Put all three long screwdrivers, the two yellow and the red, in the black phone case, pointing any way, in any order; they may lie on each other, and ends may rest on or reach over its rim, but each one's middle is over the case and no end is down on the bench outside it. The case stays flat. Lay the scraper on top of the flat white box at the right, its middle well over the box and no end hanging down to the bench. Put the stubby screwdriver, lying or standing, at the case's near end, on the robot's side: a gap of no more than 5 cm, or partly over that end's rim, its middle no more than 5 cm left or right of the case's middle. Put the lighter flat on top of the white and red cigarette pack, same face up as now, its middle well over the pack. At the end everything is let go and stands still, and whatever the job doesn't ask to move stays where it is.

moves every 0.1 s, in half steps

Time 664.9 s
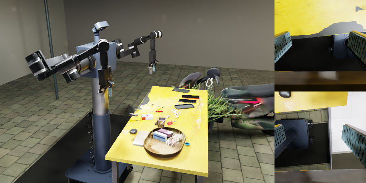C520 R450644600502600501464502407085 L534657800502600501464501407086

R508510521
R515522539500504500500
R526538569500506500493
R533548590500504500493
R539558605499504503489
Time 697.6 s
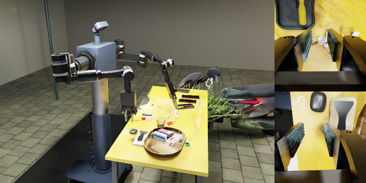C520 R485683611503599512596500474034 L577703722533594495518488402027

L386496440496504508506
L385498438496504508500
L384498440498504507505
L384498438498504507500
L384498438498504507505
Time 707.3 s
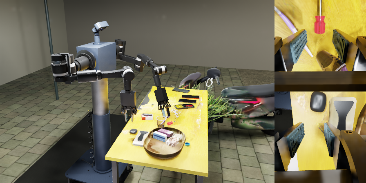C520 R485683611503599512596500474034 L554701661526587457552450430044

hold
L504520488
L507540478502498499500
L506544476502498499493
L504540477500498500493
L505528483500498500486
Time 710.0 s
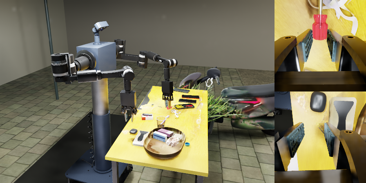C520 R485683611503599512596500474034 L562701708505599485560485421024

L520496635521498516490
L519502625517498513490
L516508613512498510490
L511514583507498506490
L510514556
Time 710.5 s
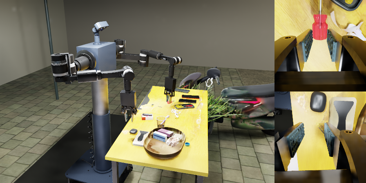C520 R485683611503599512596500474034 L566702736496600497562500421024

L503508526
L503502508
hold
hold
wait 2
L501520504
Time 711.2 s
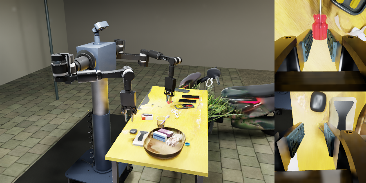C520 R485683611503599512596500474034 L566703738496600497562500421024

L502540506
L500542504
L500536504
L501520502502500499514
L500506500502500499512
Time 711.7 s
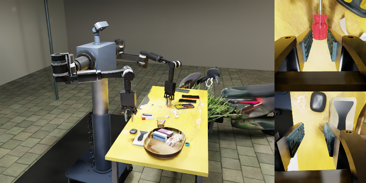C520 R485683611503599512596500474034 L566711739496600497562500421027

L499500498500500500512
L500500500500500500505
hold
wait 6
L500480500
L500460500
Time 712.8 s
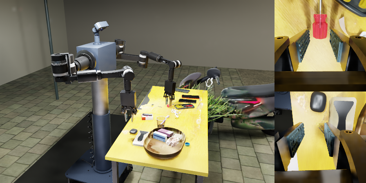C520 R485683611503599512596500474034 L566709739496600498562501421034

L494448525
L487442552
L482450579
L478460596501498497500
L476462607
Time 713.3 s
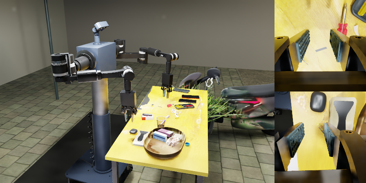C520 R485683611503599512596500474034 L561696756497600498562500421034

L474460610
L477464600501500497500
L478468589
L484476566
L489484547
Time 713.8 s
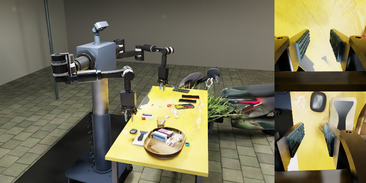C520 R485683611503599512596500474034 L556688778498600499562500421034

L495492521
L500498506
hold
hold
hold
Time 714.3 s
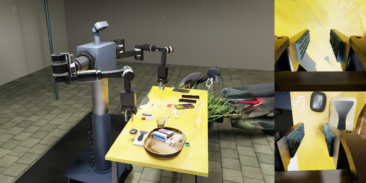C520 R485683611503599512596500474034 L555688780498600499562500422034

hold
hold
hold
hold
hold
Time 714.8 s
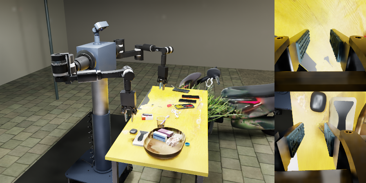C520 R485683611503599512596500474034 L555688780498600499562500422034

hold
hold
hold
hold
hold
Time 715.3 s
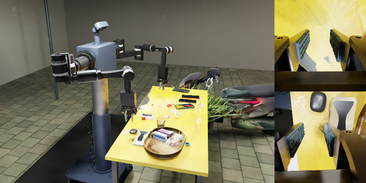C520 R485683611503599512596500474034 L555688780498600499562500422034

done
